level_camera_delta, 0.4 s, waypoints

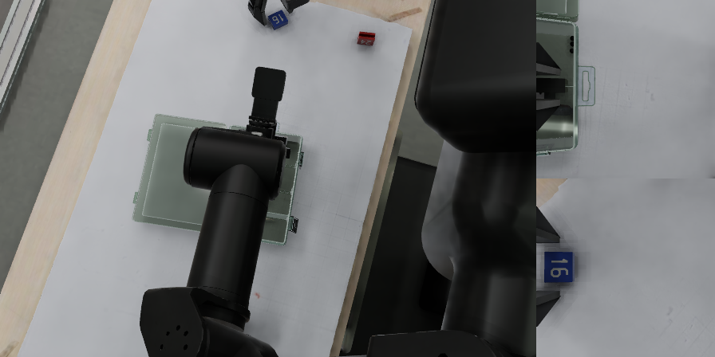R 12 1085 580, 12 97 -22, -89 0 -46, 47. L -7 1056 306, 5 94 34, 99 0 -17, 24. Camera 1103, 0 97 23, 100 0 0

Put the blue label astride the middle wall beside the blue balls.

R500500500499500501495 L500500500500500500501
